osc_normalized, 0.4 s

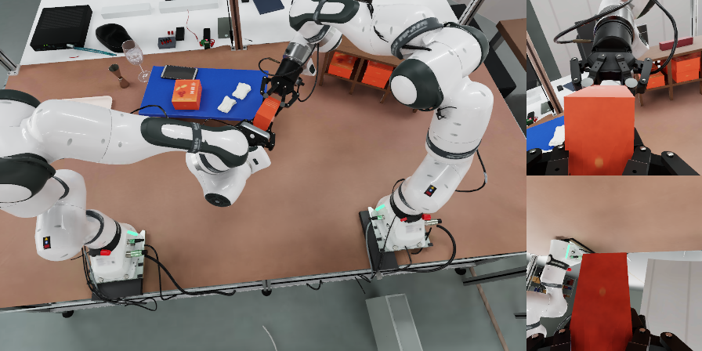R 315 -78 317, -73 54 -41, -50 -84 -22, 50. L 269 -52 315, 86 -42 -28, -49 -84 -22, 50. Camera -320 -10 1136, 43 -3 -90, -10 -99 -2

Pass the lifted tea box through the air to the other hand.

[0.003, -0.003, -0.001, 0.000, 0.000, 0.000, 0.77, 0.000, 0.000, 0.000, 0.000, 0.000, 0.000, -0.75]
